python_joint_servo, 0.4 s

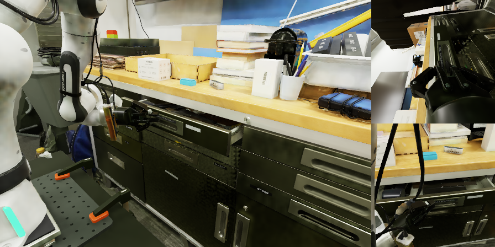R joints 31 50 16 -114 -87 71 80, 497 138 240, 54 -84 5, 11 1 -99, 23. Camera 6 -491 535, 67 64 -38, 69 -72 1
arm.servo_j([0.541, 0.881, 0.281, -1.989, -1.514, 1.243, 1.400])
arm.gripper.move(0.023)

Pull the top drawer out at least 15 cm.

arm.servo_j([0.567, 0.818, 0.338, -2.146, -1.424, 1.208, 1.490])
arm.gripper.move(0.000)
